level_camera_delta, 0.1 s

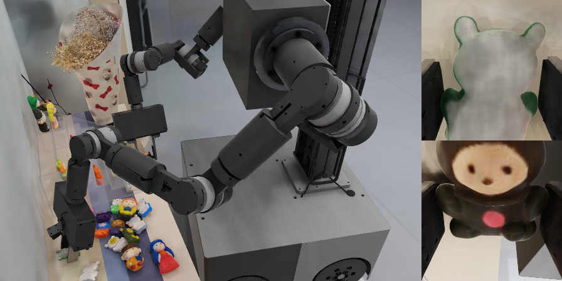R -205 813 953, 15 91 -38, 93 1 38, 44. L -351 810 593, -25 95 -17, -56 1 83, 40. Base. Head 0 55. Camera 829, 0 62 79, 100 0 0

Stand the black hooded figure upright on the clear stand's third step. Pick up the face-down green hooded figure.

R501497500500500500496 L501497502500501500496 B500500500 E500499
